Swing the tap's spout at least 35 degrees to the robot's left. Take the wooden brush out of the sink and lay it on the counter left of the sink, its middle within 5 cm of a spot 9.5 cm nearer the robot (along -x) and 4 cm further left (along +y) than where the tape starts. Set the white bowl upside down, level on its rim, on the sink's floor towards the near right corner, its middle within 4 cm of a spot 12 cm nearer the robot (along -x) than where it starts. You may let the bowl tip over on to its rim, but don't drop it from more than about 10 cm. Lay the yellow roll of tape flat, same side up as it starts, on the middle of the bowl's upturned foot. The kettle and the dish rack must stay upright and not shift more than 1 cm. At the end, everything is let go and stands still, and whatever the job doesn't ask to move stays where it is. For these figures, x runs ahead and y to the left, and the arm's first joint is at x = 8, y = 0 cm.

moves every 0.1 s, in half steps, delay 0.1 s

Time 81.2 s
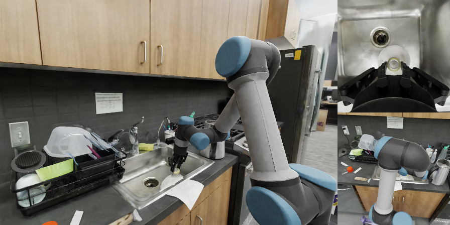C510 R515620465485598516574500567042

R504514498
R504514498
R504514498
R504514498
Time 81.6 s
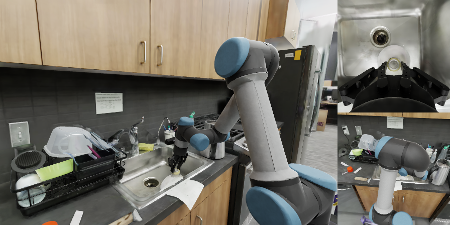C510 R515621465485598516574500567042

R504514498
R504514498
R504514498
R504512498
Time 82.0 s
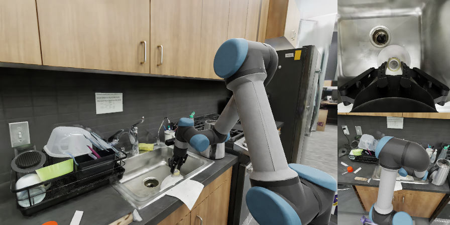C510 R515622465485598516574500567042

R504510498
R504508498
R504506498
R504506498
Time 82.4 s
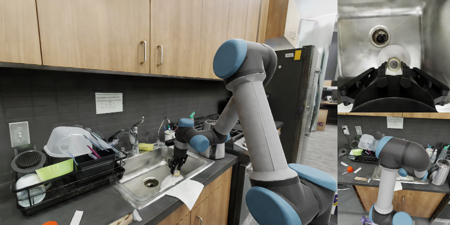C510 R515623465485598516574500567042

R504504498
hold
hold
hold
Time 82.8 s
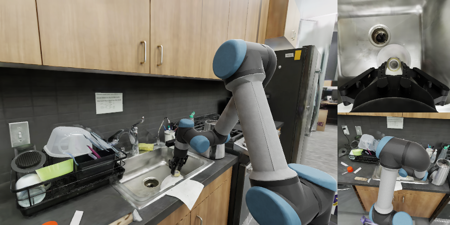C510 R516624465485598516574500567042

hold
hold
R498498500502500502520
R498498500502500502520
R500498500502500500520
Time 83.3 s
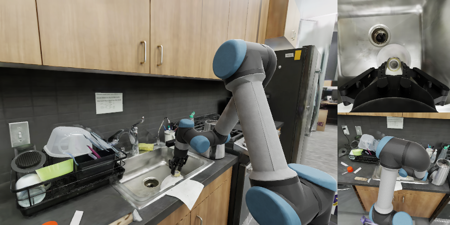C510 R516624465485598516574500567042

R500498500500500500520
R500500502500500500516
hold
hold
